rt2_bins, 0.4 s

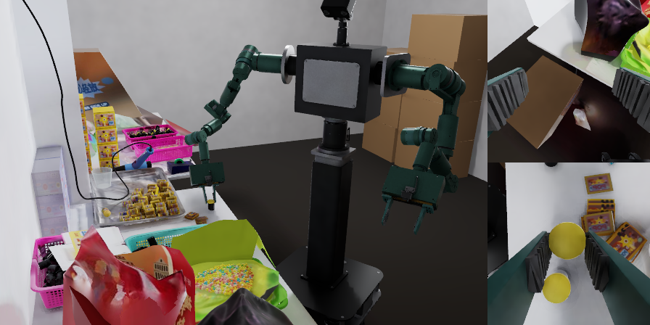R 335 -413 68, 30 39 -87, 79 -62 -1, 32. L 550 478 323, 73 1 -68, 1 -100 0, 80. Base. Camera 1696 791 909, -75 -56 -34, -60 80 0

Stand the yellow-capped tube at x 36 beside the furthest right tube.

0 125 130 125 129 126 128 162 128 128 128 128 128 128 0 128 128 128
